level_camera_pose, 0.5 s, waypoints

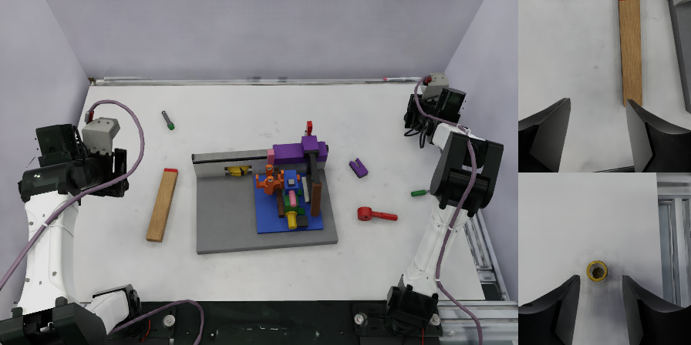R 467 912 750, -1 52 85, 100 0 2, 42. L -333 753 433, 11 77 63, 99 0 -17, 56. Camera 954, 0 86 52, 100 0 0
R617728438499552585600500502042 L417688358511577563599500483056

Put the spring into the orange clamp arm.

R616729441499550587600500501041
